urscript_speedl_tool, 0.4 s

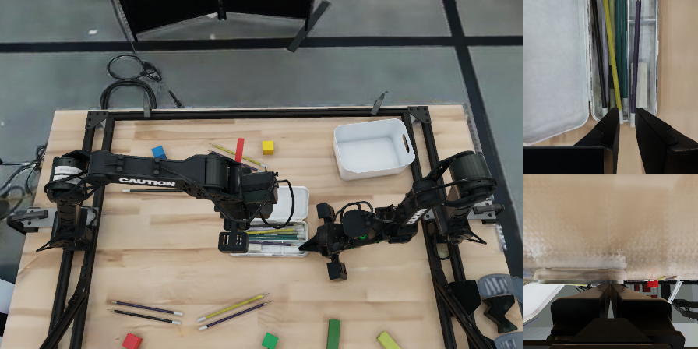R 101 1014 268, -87 49 -10, 11 0 -99, 0. L -47 903 305, 19 98 0, -4 1 -100, 11. Camera 1035, 0 91 42, 100 1 0

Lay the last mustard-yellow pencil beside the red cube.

speedl(in_tool([0.000, -0.001, 0.000, 0.00, 0.00, 0.00]), a=5) # right
rq_move(255) # right
speedl(in_tool([0.059, -0.015, 0.130, 0.00, -0.35, -0.16]), a=5) # left
rq_move(220) # left
